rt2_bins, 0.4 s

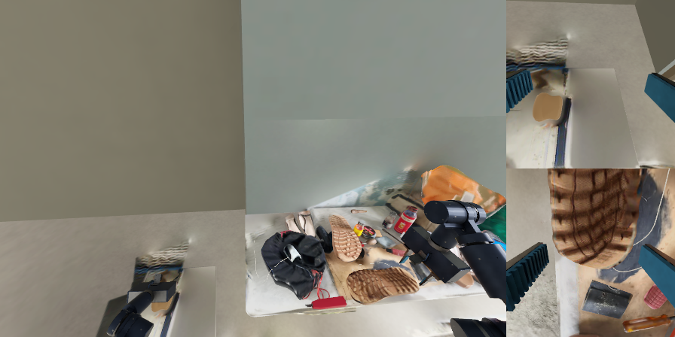R 491 -599 89, -1 4 -100, 99 13 -1, 75. L 572 415 -137, 74 0 -68, 2 -100 3, 91. Base. Camera 145 1 758, 85 0 -53, 0 -100 0

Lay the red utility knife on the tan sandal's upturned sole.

0 116 181 172 130 128 127 114 128 128 128 128 128 128 2 128 128 128
